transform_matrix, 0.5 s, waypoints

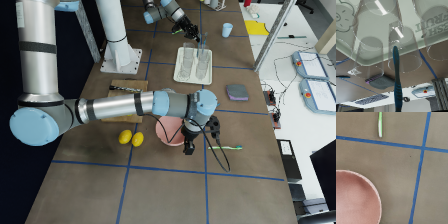R 456 -745 219, -13 3 -99, 12 -99 -5, 88. L 533 -13 222, 70 -42 -57, 53 84 4, 6. Camera 403 -1121 985, -3 57 -82, 100 7 1
right matrix: 0.985 0.116 -0.126 0.456 0.121 -0.992 0.032 -0.745 -0.122 -0.047 -0.991 0.219; gripper: 0.088
left matrix: -0.467 0.535 0.704 0.533 0.335 0.844 -0.418 -0.013 -0.818 0.041 -0.574 0.222; gripper: 0.006

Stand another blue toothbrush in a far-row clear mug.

left matrix: -0.471 0.535 0.701 0.534 0.338 0.844 -0.417 -0.012 -0.815 0.041 -0.578 0.184; gripper: 0.000
